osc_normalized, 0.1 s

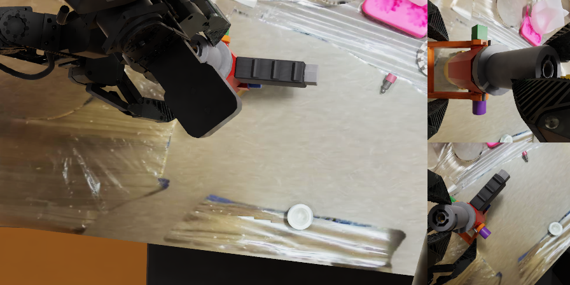R 309 6 160, 1 1 -100, -60 80 0, 38. L 309 34 29, -7 -69 -72, -100 10 0, 78. Camera 146 -210 901, 8 25 -96, 2 -97 -25

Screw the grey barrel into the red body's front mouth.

[0.000, 0.000, 0.000, 0.008, 0.007, -0.169, 1.00, 0.000, 0.000, 0.000, 0.000, 0.000, 0.000, 0.23]
